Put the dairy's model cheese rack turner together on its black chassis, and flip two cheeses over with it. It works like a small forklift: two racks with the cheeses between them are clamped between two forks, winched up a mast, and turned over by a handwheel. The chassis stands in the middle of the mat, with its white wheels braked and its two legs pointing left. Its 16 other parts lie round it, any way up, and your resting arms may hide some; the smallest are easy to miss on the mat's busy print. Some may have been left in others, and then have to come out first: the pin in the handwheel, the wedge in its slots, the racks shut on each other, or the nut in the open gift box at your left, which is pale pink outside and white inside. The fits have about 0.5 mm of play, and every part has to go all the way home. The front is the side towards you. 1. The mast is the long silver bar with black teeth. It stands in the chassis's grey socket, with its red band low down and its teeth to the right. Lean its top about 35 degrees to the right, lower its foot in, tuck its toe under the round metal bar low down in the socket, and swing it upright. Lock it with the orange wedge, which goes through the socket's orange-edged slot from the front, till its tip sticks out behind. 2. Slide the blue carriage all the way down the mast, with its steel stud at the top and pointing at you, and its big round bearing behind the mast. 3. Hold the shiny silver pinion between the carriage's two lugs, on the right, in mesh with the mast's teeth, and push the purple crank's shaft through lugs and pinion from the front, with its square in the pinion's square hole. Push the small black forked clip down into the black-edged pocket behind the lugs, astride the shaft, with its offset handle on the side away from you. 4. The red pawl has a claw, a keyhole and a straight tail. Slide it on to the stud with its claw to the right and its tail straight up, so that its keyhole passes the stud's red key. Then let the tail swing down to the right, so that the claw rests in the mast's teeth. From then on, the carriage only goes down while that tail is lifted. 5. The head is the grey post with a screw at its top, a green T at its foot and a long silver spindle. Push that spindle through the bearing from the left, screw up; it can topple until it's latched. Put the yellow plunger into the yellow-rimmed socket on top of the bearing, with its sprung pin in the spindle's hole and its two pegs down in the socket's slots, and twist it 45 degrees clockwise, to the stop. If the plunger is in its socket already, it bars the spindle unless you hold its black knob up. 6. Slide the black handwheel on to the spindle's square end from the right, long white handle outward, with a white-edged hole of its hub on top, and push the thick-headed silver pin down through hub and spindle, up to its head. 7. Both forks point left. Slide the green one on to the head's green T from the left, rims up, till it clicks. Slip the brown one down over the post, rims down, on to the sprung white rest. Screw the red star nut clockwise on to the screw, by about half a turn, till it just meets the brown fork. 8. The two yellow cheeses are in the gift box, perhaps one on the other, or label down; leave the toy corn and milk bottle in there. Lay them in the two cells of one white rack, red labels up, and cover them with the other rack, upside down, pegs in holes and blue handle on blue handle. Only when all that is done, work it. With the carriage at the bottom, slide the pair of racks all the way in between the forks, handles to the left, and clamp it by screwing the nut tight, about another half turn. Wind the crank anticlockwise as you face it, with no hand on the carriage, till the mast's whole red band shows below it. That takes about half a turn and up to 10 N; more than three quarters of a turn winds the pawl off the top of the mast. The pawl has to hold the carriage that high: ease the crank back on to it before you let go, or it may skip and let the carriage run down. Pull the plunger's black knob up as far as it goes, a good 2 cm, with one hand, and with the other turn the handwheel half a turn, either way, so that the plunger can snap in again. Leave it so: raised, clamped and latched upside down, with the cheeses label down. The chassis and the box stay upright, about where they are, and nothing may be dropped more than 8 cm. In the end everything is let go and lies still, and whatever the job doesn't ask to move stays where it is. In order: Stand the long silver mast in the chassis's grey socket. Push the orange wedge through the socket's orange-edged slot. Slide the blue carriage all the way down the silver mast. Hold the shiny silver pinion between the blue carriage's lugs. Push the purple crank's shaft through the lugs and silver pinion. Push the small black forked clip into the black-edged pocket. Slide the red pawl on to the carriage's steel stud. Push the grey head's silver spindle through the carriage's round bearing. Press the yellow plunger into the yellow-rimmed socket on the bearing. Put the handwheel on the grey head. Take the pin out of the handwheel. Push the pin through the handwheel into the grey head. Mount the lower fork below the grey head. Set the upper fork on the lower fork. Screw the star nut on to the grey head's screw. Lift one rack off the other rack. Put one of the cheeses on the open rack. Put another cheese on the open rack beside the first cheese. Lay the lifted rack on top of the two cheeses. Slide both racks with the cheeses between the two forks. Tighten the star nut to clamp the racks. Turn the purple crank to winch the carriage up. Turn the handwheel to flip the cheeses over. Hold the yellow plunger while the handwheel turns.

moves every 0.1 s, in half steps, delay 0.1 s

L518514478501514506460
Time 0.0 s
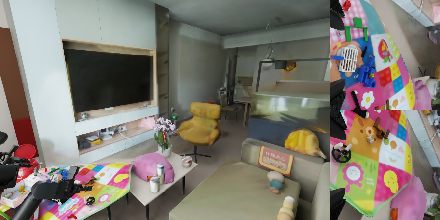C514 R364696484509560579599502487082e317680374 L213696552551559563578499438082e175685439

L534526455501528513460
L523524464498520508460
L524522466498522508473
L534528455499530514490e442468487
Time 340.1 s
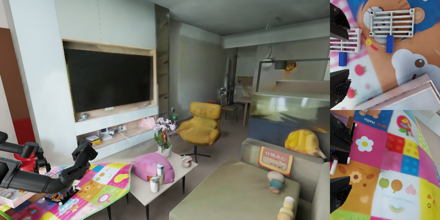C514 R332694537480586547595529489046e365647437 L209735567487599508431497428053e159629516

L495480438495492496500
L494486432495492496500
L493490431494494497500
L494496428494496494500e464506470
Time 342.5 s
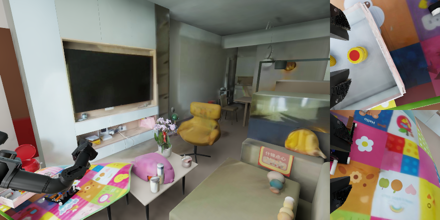C514 R332694537480586547595529489046e365647437 L206735522498600500435499424053e140628499

L500502496
L500502496
L501504497
L501502497
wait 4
L500516500
L500530500499502498500
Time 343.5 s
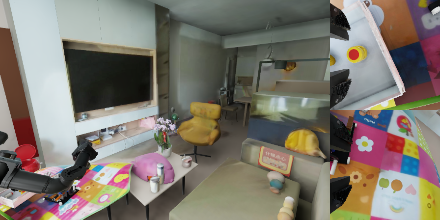C514 R332694537480586547595529489046e365647437 L206737522499600500435500424053e140628499

L498544497
L496552498
L497534495498500501460
L497512495498500501460
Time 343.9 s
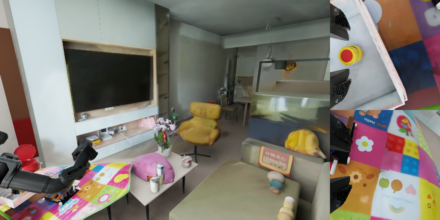C514 R332694537480586547595529489046e365647437 L206745521499600500434499425045e142630501

L500500500500500500460
L500500500500498500466
L500500500500498500466
L500500500500500500466
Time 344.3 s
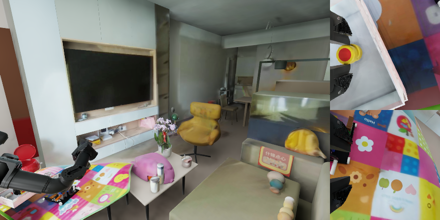C514 R332694537480586547595529489046e365647437 L205745521499600500435499424035e142630501

L500476500
L500450500
L502436508
L502436508
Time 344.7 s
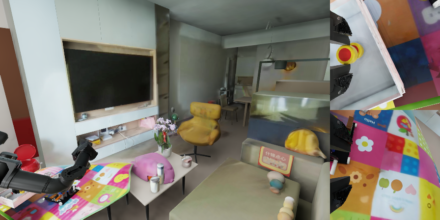C514 R332694537480586547595529489046e365647437 L205737520499600499434498425035e140628499

L502436508
L502436508
L502460508
L502486508
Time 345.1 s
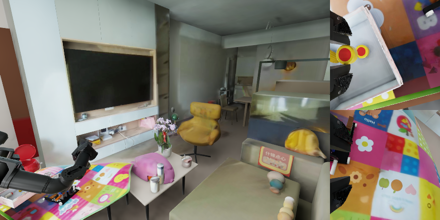C514 R332694537480586547595529489046e365647437 L206727521499600499434499425035e137625496

L498498504
L498498504
L498498504
L499498503
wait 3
L517498525500506500490
L535496549500514500490
L542496559503516501490
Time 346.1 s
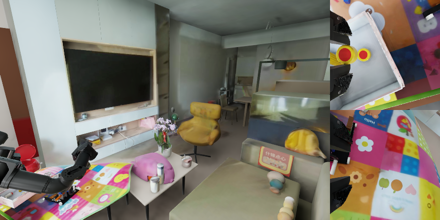C514 R332694537480586547595529489046e365647437 L209726525499600499431499428035e139625499

L543500556503514501490
L544504558500516500490
L541506555500514500490
L541512555502512499490
